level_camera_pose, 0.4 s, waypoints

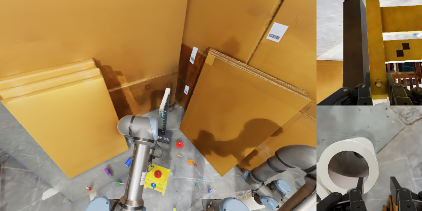R 793 1236 221, -1 100 0, -98 -1 18, 40. L -99 1187 356, -25 44 -86, 95 -5 -30, 24. Camera 1576, 1 72 70, 100 -2 0
R698809305499600500402499518040 L475797339475544414595495470024

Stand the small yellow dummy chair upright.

L475798338475545414595495470000
